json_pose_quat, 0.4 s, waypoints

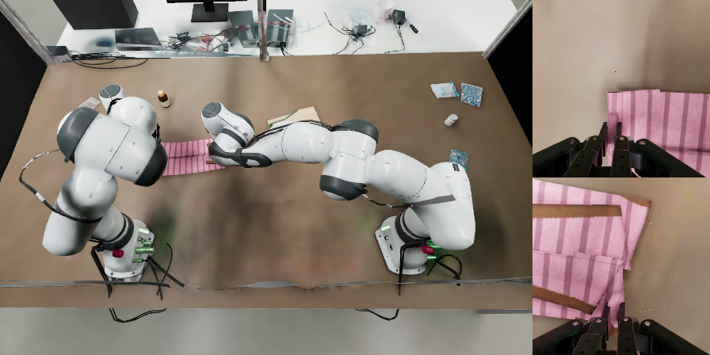R 340 130 36, 5 -9 -99, 32 -94 10, 12. L 394 526 55, 1 8 -100, 6 -100 -8, 12. Camera -267 -25 1099, 43 1 -90, -1 -100 -2
{"right": {"position": [0.340, 0.130, 0.036], "rotation": [0.050, 0.985, 0.164, 0.017], "gripper": 0.012}, "left": {"position": [0.394, 0.526, 0.055], "rotation": [0.038, -0.999, -0.027, -0.005], "gripper": 0.012}}

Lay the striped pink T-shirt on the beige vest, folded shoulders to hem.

{"right": {"position": [0.341, 0.120, 0.107], "rotation": [0.017, 0.987, 0.162, 0.006], "gripper": 0.000}, "left": {"position": [0.386, 0.503, 0.107], "rotation": [0.015, -0.999, -0.035, 0.000], "gripper": 0.000}}
